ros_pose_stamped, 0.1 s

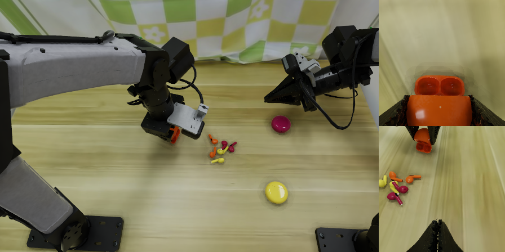R 311 -121 94, -9 88 -46, 99 10 -1, 4. L 243 120 38, -3 -12 -99, -95 31 -1, 49. Camera -32 43 560, 49 5 -87, 5 -100 -3
right_pose: {position: {x: 0.3105, y: -0.1211, z: 0.0937}, orientation: {x: -0.575, y: -0.633, z: -0.345, w: 0.386}}
right_gripper: {position: 0.0038}
left_pose: {position: {x: 0.2430, y: 0.1197, z: 0.0384}, orientation: {x: 0.588, y: -0.807, z: 0.040, w: 0.049}}
left_gripper: {position: 0.0485}

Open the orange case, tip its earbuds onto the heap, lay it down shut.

right_pose: {position: {x: 0.3105, y: -0.1211, z: 0.0936}, orientation: {x: -0.575, y: -0.633, z: -0.345, w: 0.386}}
right_gripper: {position: 0.0040}
left_pose: {position: {x: 0.2376, y: 0.1339, z: 0.0205}, orientation: {x: 0.576, y: -0.813, z: 0.052, w: 0.077}}
left_gripper: {position: 0.0050}
